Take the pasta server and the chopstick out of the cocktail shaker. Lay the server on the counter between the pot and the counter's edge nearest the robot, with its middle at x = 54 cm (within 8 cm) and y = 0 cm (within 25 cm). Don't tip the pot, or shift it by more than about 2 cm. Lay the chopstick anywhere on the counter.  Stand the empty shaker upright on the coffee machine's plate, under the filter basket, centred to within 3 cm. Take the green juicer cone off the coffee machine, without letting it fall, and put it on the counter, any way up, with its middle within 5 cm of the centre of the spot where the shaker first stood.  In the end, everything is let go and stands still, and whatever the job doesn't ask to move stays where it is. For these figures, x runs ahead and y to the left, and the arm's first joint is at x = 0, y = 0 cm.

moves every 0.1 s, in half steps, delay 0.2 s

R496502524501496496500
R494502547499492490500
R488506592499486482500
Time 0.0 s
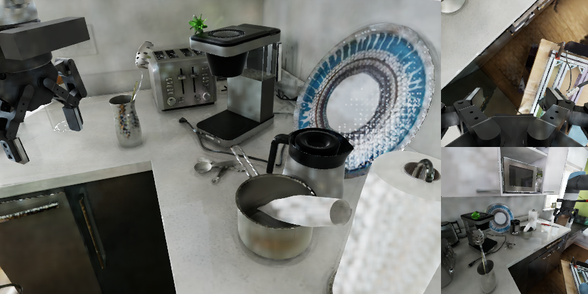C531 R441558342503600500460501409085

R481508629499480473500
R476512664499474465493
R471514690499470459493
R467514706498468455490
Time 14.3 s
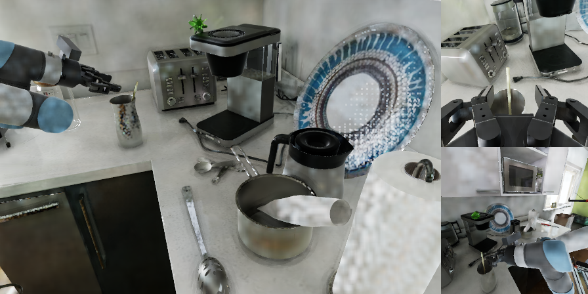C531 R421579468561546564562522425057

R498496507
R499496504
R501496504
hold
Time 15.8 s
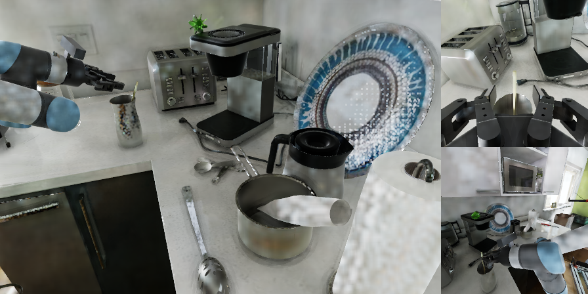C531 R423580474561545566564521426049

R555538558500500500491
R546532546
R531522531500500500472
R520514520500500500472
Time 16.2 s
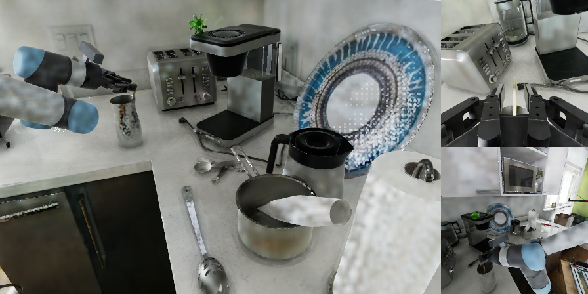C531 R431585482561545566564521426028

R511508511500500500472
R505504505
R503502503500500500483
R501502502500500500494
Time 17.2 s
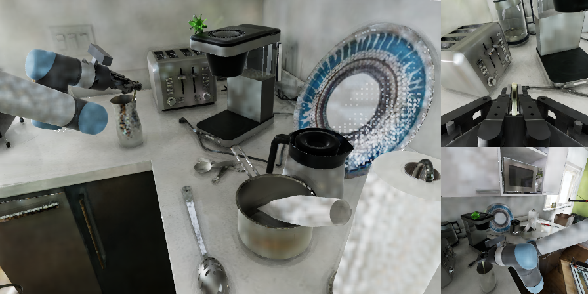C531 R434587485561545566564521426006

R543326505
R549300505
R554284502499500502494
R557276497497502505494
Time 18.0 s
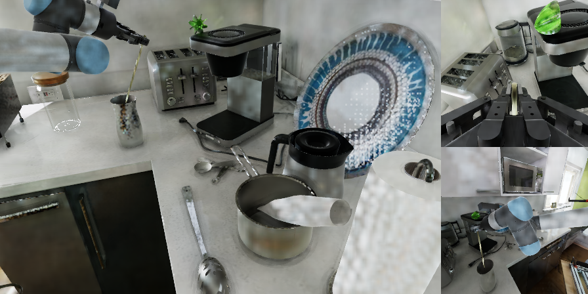C531 R445550486560549563563521425006

R517570394450518567494
R508624413448518568494
R502666437450518567494
R496694455449516565494
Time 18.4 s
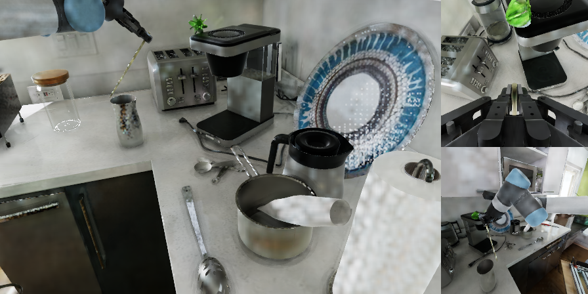C531 R450550474548573548553520418006

R496712468451516565494
R496722476451516563494
R494726479453516563494
R495726481453516563494
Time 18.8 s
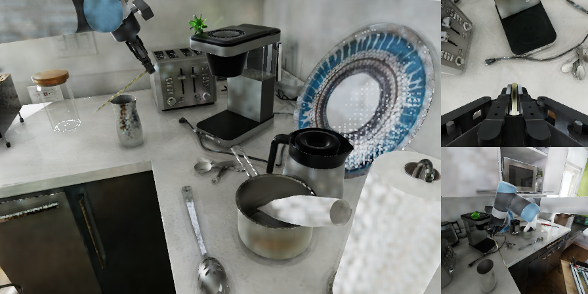C531 R450572468528592528542515411006

R493714483457514555494
R494702485462514550494
R495678489471510537494
R496656493479508529494
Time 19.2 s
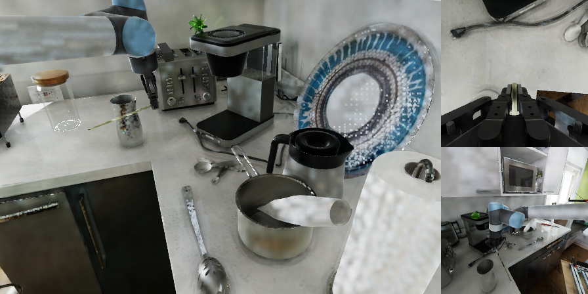C531 R450599466504600508534506406006

R497640495486504518494
R497630497492502510494
R497608497495502505494
R497590497
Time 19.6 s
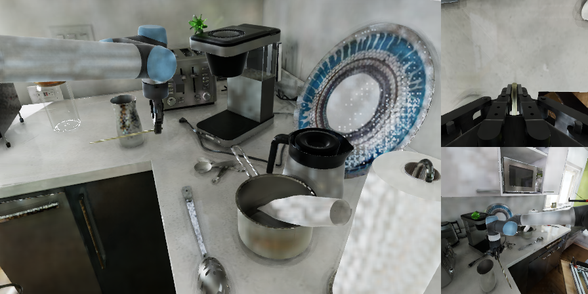C531 R450619465491600498530501405006

R497562497
R497540497
R499522498
R499512498
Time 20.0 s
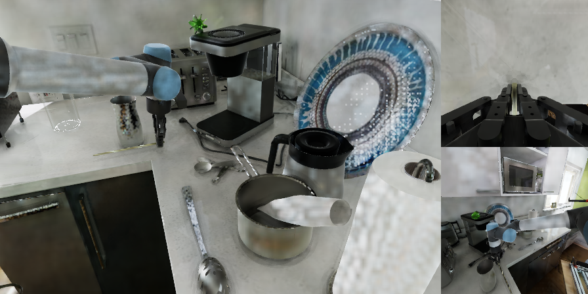C531 R449630465489599497530500404006

R499506498
hold
hold
R500496500
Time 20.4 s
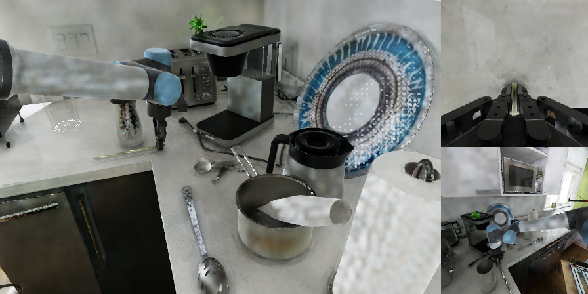C531 R449633464489599497529500404006

R500496500
R500496500
R500496500
R500496500
R501496502
R501494502
R501496502
R501496502
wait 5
R500500500500500500522
R500500500500500500522
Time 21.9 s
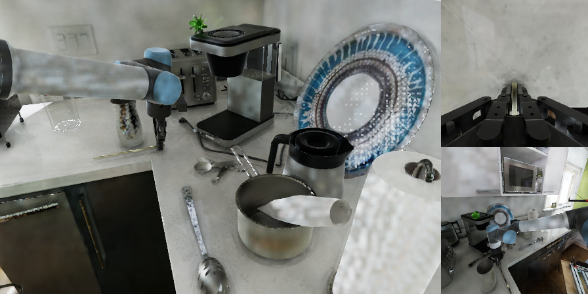C531 R449633464489599497529500404006

R500500500500500500522
R500500500500500500522
R500500500500500500514
hold
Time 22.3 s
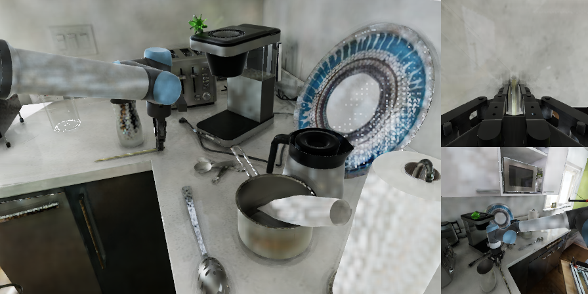C531 R449633464489599497529500404021

hold
hold
hold
R498478499500500500505
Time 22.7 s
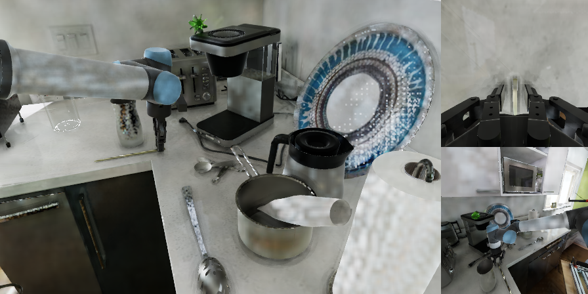C531 R449633464489599497529500404028

R496456499500500500505
R484422486505498495514
R470394475507496488514
R447396448519490470516
R426406425527484455515
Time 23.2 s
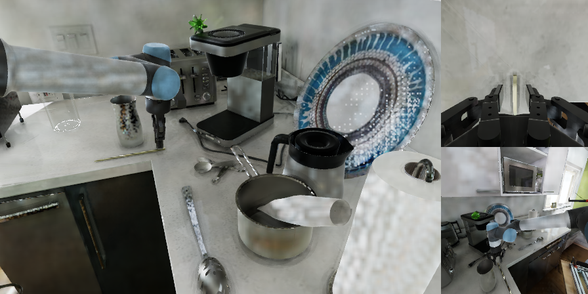C531 R449629464489599497529500404032

R410424406535480445514
R400436392539476438512
R396446385542476433513
R393450382543474430512
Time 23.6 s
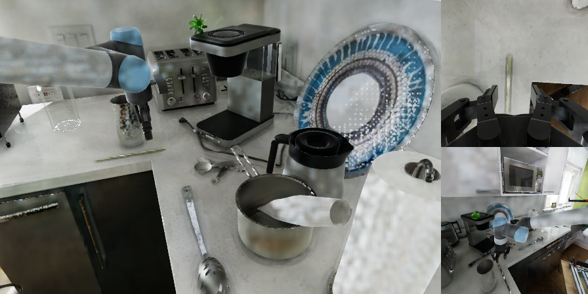C531 R441616457506600507535505406047

R392452382543474430513
R392452382543474428511
R396454406543476428513
R401456432543476428511
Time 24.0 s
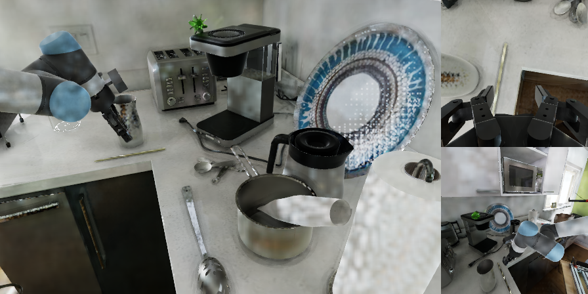C531 R429609443532591527547510412058

R412462489543476430513
R421468538543476430511
R434474594543476430512
R443480635543476430511
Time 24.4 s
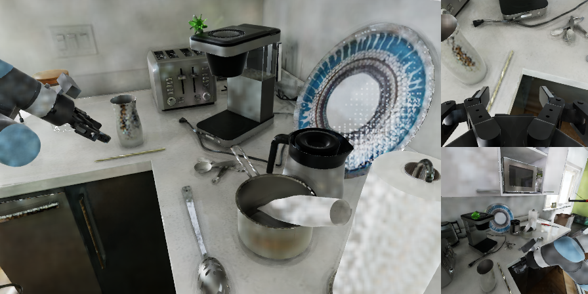C531 R418603436553571546559509419069

R452488645539478438510
R458494644535480445508
R467498617526484458506
R475502590518488468500
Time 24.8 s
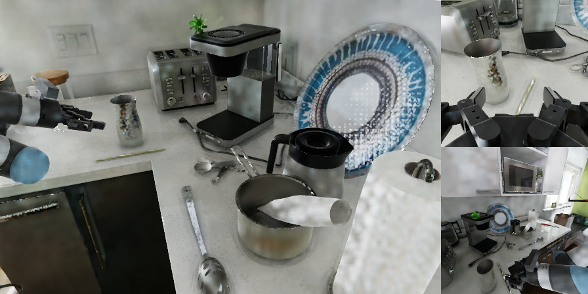C531 R411599450564544563568505427080

R483504559511492480500
R491506536507496488500
R495508518503498495500
R498508509
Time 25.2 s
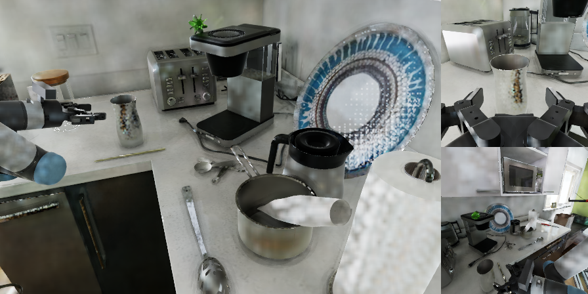C531 R408598462566528570573501431085

R499508504
R501508502
R501506502
R500504500
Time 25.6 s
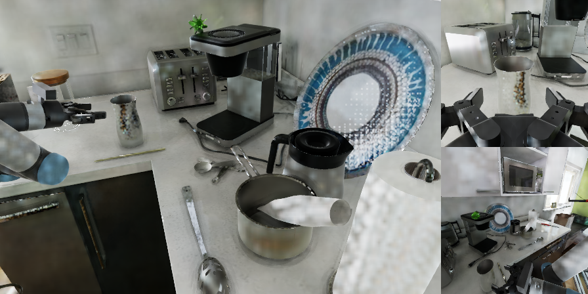C531 R408598464566526571573500432085

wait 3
R512504513
R524508529
R542514549
R557518563
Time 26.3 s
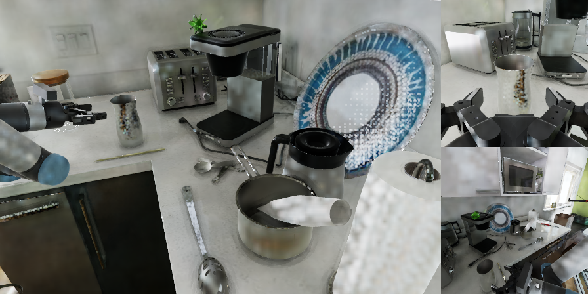C531 R408599464566526571573500432085

R562520568
R564522570
R564522568
R563522566
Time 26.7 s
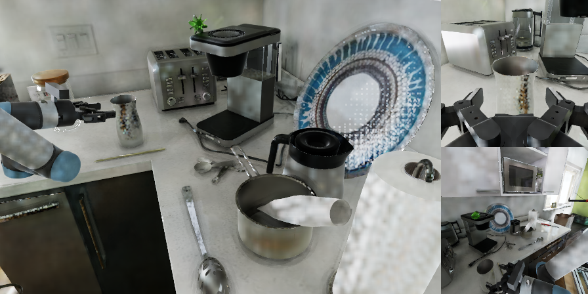C531 R413601471566526571573500432085

R554520556
R546516546
R533510530500500500460
R522506519500500500460
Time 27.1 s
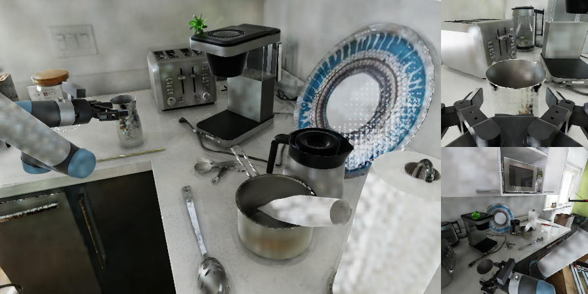C531 R421603479566526571573500432085

R513504509500500500460
R507502504
R504500501500500500460
R502500501500500500460
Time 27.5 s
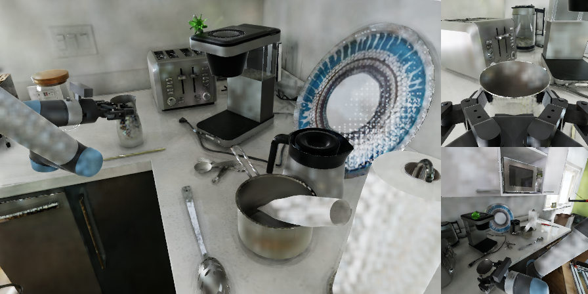C531 R423604481566526571573500432072

R502500499500500500460
R500500500500500500460
hold
hold
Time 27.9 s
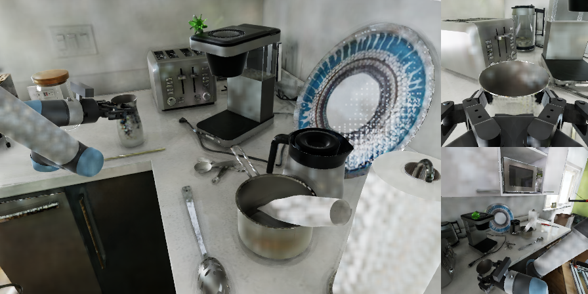C531 R424604482566526571573500432071

R501478498
R503454497
R536432488
R565416480
R613426467502502499490
R652442457502504499490
R681458449
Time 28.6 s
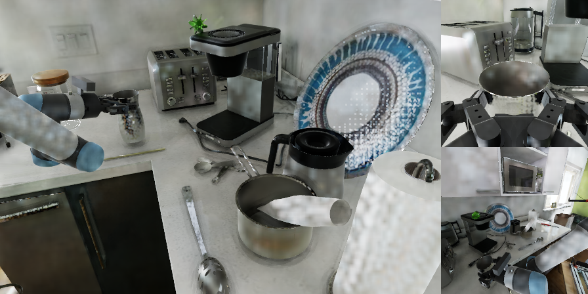C531 R426600481565527571573500432071

R698470444501506498490
R704476443
R706478440
R688484445502504499490
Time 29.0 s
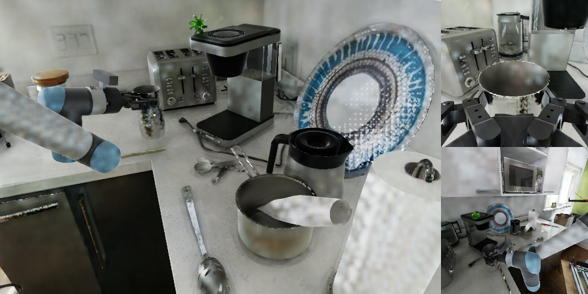C531 R448594475567527569572500431071

R669486450
R632490460
R600492471
R565494480
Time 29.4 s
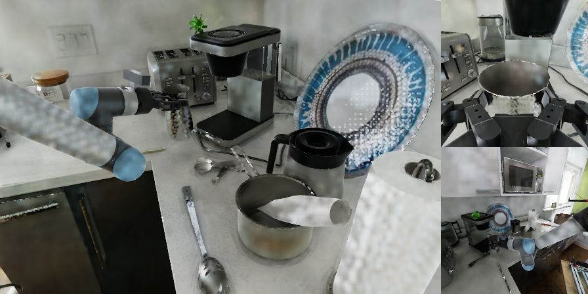C531 R471593469568527568571500430071

R539494490
R519496495
R510496497
R504496499
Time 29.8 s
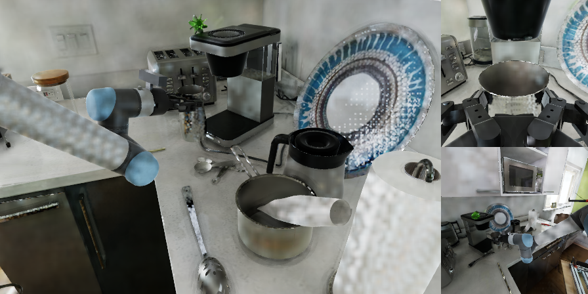C531 R480592466568527568571500429071

R502496499
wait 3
R515498517
R530498533
R554500556
R572502574
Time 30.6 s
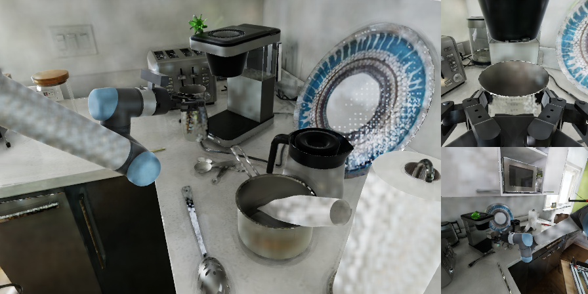C531 R481592466568526568571500429071

R586502589
R592502595
R597502600
R598504602
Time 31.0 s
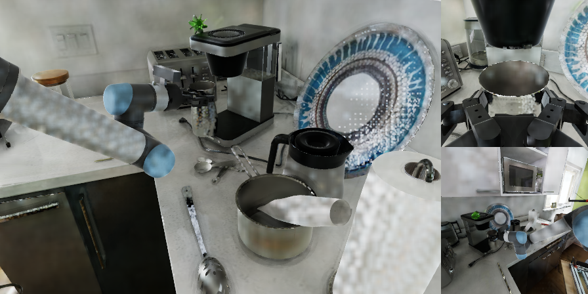C531 R490591474568526568571500429071

R590504594
R581506586
R559512565
R541518545
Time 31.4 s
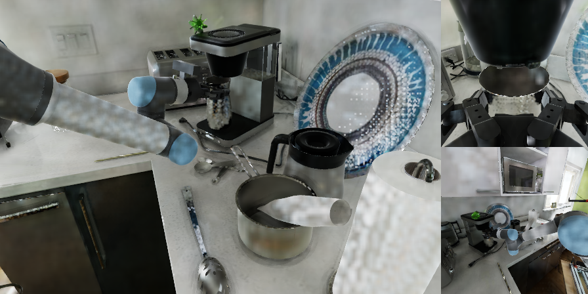C531 R502591486568526568571500429071

R524522527
R510524516
R505520509
R500516506
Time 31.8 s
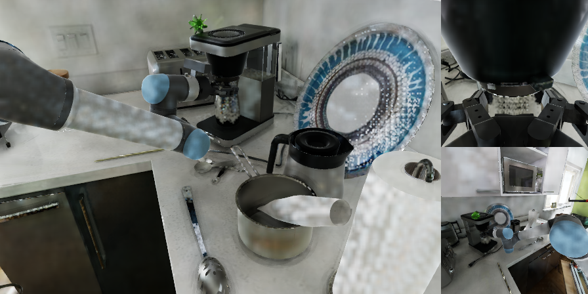C531 R508592491568526568571500429071

R499510504
R499506502
R497504503
R497504503
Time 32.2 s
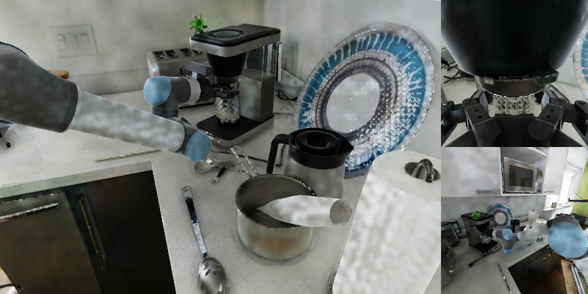C531 R508594492568526568571500429071

R497502503
hold
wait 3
R502500499500502500514
R501500498500502500514
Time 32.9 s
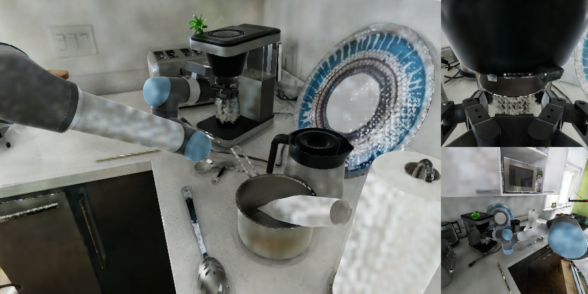C531 R508595493568526568571500429071

R501500498500502500514
R500500500500500500514
R500500500500500500514
hold
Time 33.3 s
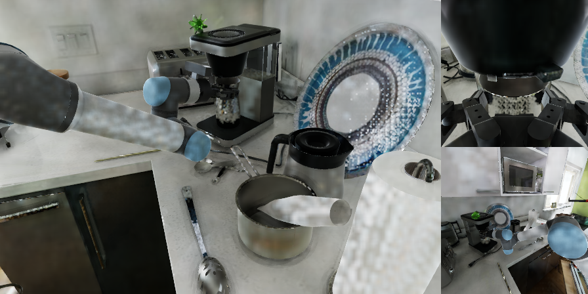C531 R508595493569526568570500429078

hold
R483500484
R466500468
R444498445
R427494429
R408488407
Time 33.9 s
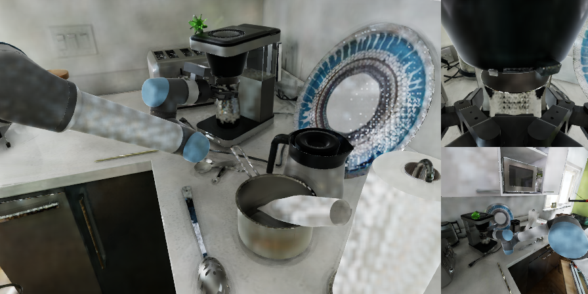C531 R507595491569526568570500429085

R394482392
R378458386498502501500
R365436385497506503500
R373396420494514508500
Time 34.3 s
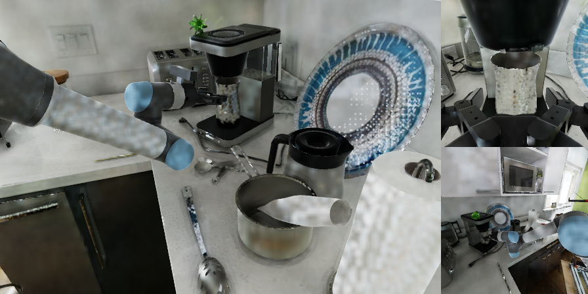C531 R496595482569526568570501429085

R385362457491520513500
R399334496488526516500
R413318523486528518500
R422306540485530521500
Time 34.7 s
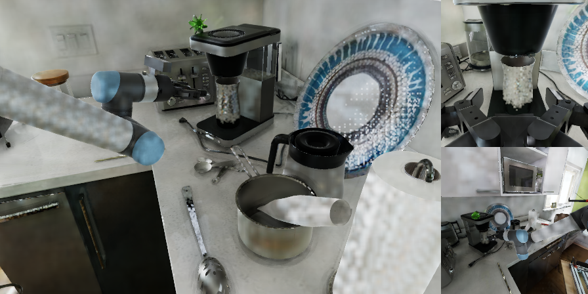C531 R483586472570529565568501427085

R426298549485532521500
R440296555485532521500
R453296563485532521500
R480318563486528518500
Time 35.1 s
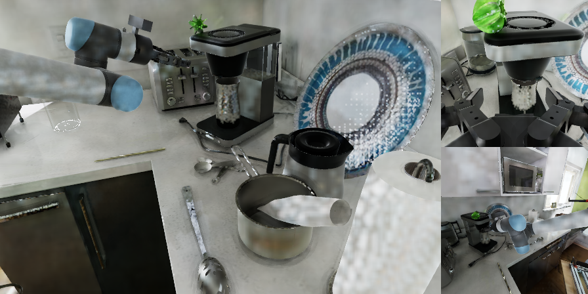C531 R473562476575540553557501418085

R501340564490524515500
R514382552491518511500
R522416542494514508500
R517448526495508505500
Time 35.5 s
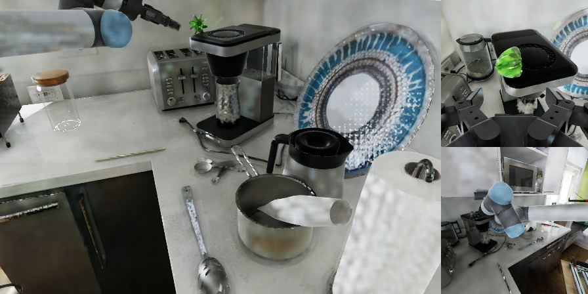C531 R470540485577548541547501412085

R512472515497506503500
R506486509
R503496505
hold
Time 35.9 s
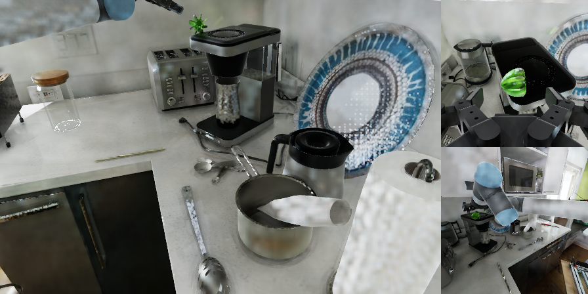C531 R472532488578551537543500410085

hold
hold
hold
hold
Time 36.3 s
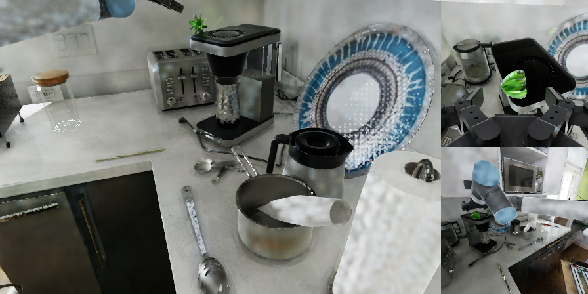C531 R472531489578552536542500409085

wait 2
R514520505
R526538512
R543556521
R557566526
R569568531
R577564533
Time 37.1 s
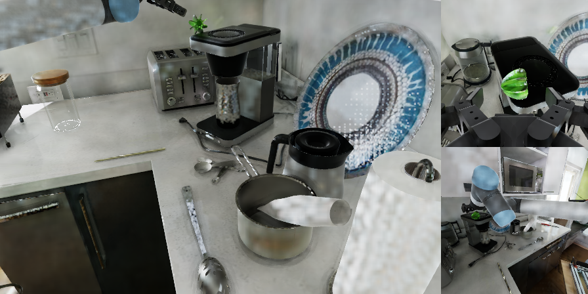C531 R474534490578552536542500409085

R570554531
R563542526
R545528519500500500460
R530516511500500500460
